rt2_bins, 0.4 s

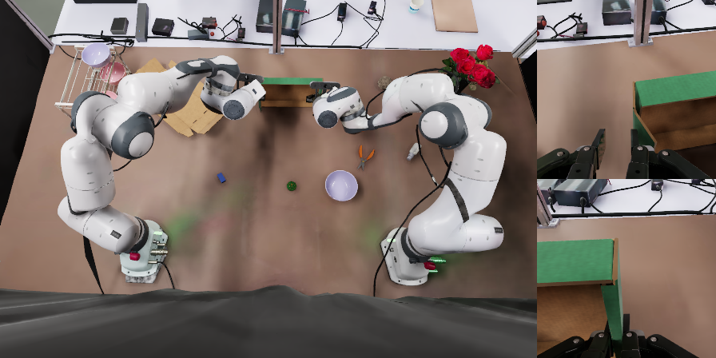R 668 -194 62, 76 -4 -65, -3 -100 2, 10. L 625 109 138, 71 -11 -70, -16 -99 -1, 29. Camera -147 4 1219, 32 2 -95, 3 -100 -1

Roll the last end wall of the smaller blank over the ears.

0 128 128 128 128 128 128 255 126 121 125 126 122 127 149
